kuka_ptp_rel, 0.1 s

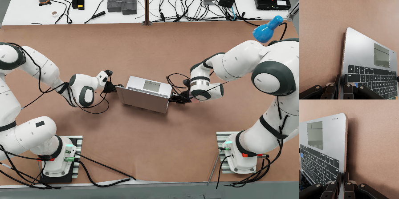R joints 26 19 19 -146 138 151 -80, 293 -141 32, 15 68 -72, -17 -69 -70, 10. L joints 28 53 -50 -152 10 207 -10, 376 159 27, 18 -69 -70, -13 -73 68, 11. Camera -157 -4 1112, 39 -1 -92, -2 -100 0

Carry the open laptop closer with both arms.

R: PTP_REL {A1 0.03, A2 0.36, A3 -0.18, A4 0.05, A5 0.13, A6 -0.23, A7 -0.35}
R: GRIP(0.0)
L: PTP_REL {A1 -0.22, A2 0.20, A3 0.28, A4 0.23, A5 -0.06, A6 -0.08, A7 0.13}
L: GRIP(0.0)
